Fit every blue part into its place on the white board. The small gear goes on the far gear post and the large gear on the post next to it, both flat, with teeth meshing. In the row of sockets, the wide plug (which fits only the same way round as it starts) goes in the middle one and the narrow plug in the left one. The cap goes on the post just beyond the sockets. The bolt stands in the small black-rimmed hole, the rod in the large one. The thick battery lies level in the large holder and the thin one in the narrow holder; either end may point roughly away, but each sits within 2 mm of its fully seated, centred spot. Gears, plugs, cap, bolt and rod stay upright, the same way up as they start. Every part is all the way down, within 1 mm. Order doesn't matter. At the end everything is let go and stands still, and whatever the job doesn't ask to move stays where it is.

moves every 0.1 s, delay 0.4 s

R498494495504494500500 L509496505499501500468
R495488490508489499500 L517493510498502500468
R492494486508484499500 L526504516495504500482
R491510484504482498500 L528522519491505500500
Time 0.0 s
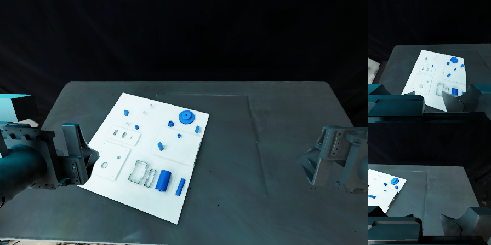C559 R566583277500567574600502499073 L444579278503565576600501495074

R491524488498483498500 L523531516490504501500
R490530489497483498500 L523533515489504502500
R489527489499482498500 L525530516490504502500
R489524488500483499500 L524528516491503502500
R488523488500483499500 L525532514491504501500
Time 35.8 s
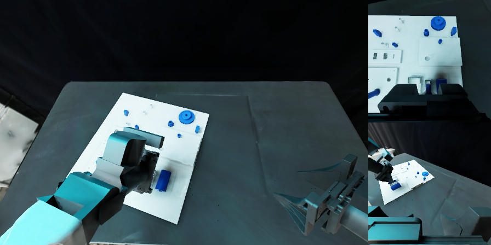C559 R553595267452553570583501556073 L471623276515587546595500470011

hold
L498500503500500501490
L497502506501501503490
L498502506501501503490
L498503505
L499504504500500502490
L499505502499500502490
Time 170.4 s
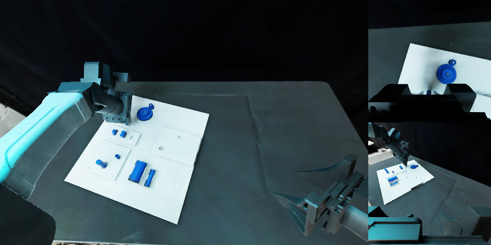C559 R553595267452553570583501556073 L443627326502588547600502492026

L500423497511500500500
L500426486510500500500
L500435480508500500500
L500449474505500500500
L500467472501500500505
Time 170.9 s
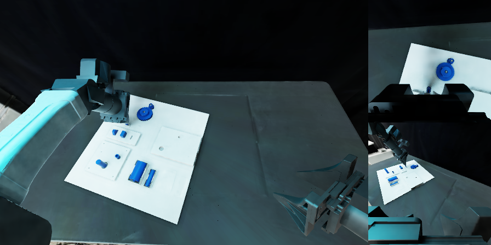C559 R553595267452553570583501556073 L443622324502589546600502492024

L500479474500500500505
L500482478500500500500
L500479481
L500476488503500500500
L500475490504500500500
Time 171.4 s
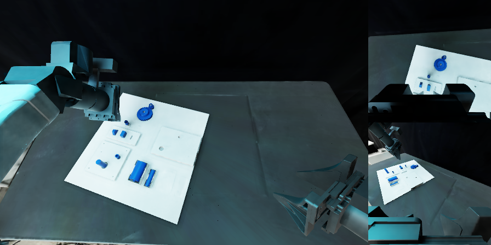C559 R553595267452553570583501556073 L443607316502588548600502492027

L500476490504500500500
L500476489504500500500
L500476489504500500500
L500476488504500500500
L500477490504500500500
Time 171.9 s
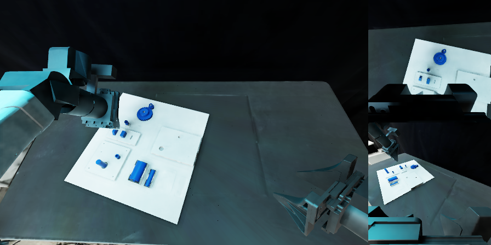C559 R553595267452553570583501556073 L443608310502589545600502492029

L500479492504500500500
L500480495504500500500
L500481496504500500500
L500481496504500500500
L500481496504500500500
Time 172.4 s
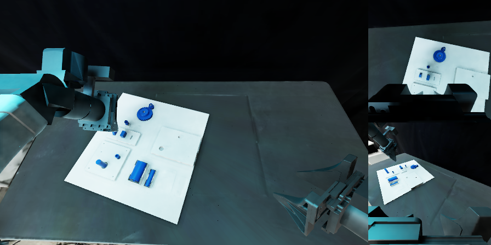C559 R553595267452553570583501556073 L443606307502589545600502492029

L500481496504500500500
L500480497504500500500
L500480497504500500500
L500482498504500500500
L500485498503500500500
L500486499
L500486499503500500500
L500486500503500500500
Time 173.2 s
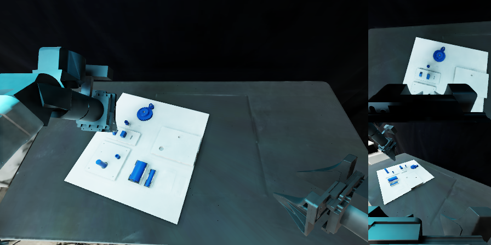C559 R553595267452553570583501556073 L443605306502589545600502492029

L500486500503500500500
L500486500504500500500
L500486500504500500500
L500486500504500500500
L500486500504500500500
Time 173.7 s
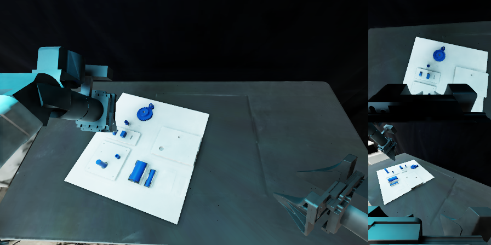C559 R553595267452553570583501556073 L443605306502589545600502492029

L500487500503500500500
L500487500503500500500
L500487500503500500500
L500487500503500500500
L500487501504500500500
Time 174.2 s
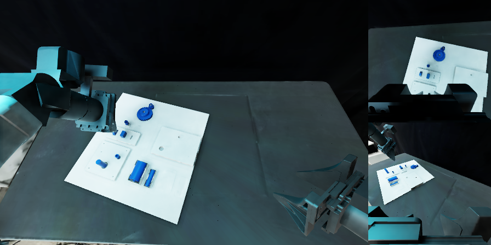C559 R553595267452553570583501556073 L443604306502589545600502492029

L500487500503500500500
L500487500503500500500
L500487500503500500500
L500487501504500500500
L500487501504500500500
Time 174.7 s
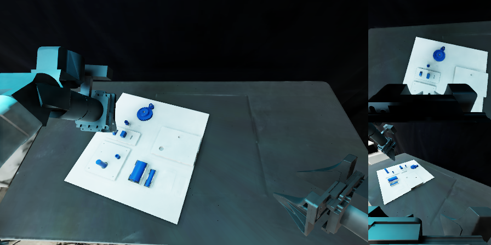C559 R553595267452553570583501556073 L443604306502589545600502492029

L500487500503500500500
L500487500503500500500
L500487500503500500500
L500487501503500500500
L500487501503500500500
L500487501504500500500
L500487501504500500500
done
